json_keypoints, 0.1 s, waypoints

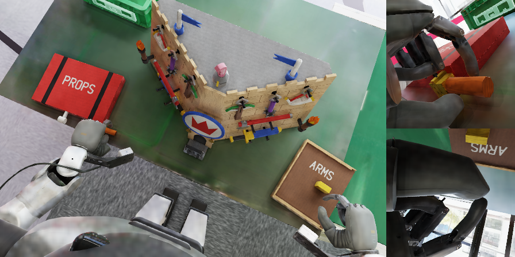R 297 -351 189, 25 37 -90, 96 5 29, 18, tips 97 103 120, 79 145 118, 44 105 59, 26 112 67, 5 111 69. L 288 311 19, 26 14 -96, -96 -4 -27, 27, tips 47 -103 136, 37 -156 131, 12 -108 69, -7 -113 76, -29 -111 74. Camera 183 -33 974, 22 9 -97, 36 -93 0
{"right": {"points": [266.8, -395.4, 296.2, 279.1, -352.4, 183.3, 315.2, -350.6, 194.2], "thumb": [96.8, 102.7, 120.1], "index": [79.0, 144.8, 117.8], "middle": [44.2, 104.8, 59.5], "ring": [25.9, 111.9, 67.1], "little": [4.9, 111.4, 69.4]}, "left": {"points": [256.9, 294.7, 133.9, 265.0, 310.4, 12.9, 310.7, 312.4, 25.5], "thumb": [46.6, -102.7, 136.4], "index": [37.3, -155.9, 130.7], "middle": [11.9, -107.9, 69.2], "ring": [-7.1, -113.0, 75.6], "little": [-28.9, -110.5, 74.2]}}

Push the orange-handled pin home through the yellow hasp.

{"right": {"points": [266.9, -394.7, 296.3, 277.5, -351.5, 182.9, 317.0, -349.5, 194.9], "thumb": [96.8, 103.8, 119.9], "index": [79.0, 144.1, 117.7]}, "left": {"points": [254.8, 292.3, 142.9, 261.1, 308.3, 21.3, 311.0, 310.5, 35.2], "thumb": [46.6, -103.5, 136.2], "index": [37.3, -155.7, 130.6], "little": [-28.9, -110.6, 74.2]}}
